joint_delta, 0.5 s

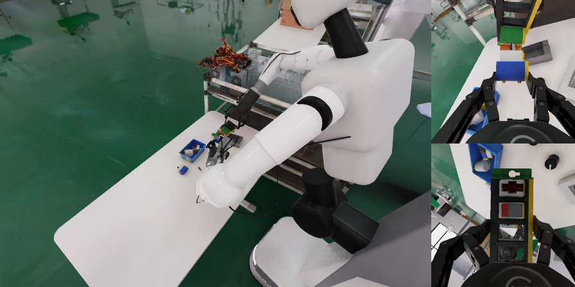R joints 87 -63 -78 40 -53 -62 135, 462 8 207, 9 74 -67, -78 -36 -51, 64. L joints -52 40 88 -58 153 -45 -85, 435 112 171, 59 -72 -37, -79 -41 -45, 48. Camera -136 689 997, 50 -49 -71, -69 -72 0

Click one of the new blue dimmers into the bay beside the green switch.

R516470488457493485508484 L494516491486502513524484
